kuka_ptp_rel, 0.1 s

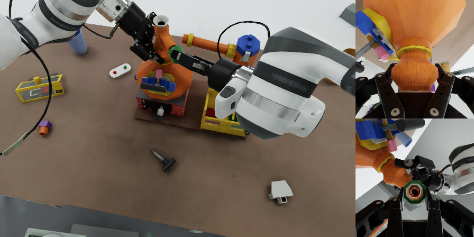R joints 71 1 -34 -117 127 153 93, 549 72 313, 49 85 -19, -52 46 71, 36. L joints -19 16 6 -92 -49 105 -77, 619 126 240, -8 -70 -71, 99 -12 1, 73. Camera 140 4 763, 45 8 -89, 19 -98 1

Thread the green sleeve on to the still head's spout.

R: PTP_REL {A1 0.00, A2 -0.02, A3 0.00, A4 -0.01, A5 -0.06, A6 0.00, A7 0.02}
R: GRIP(0.0)
L: GRIP(32.9)
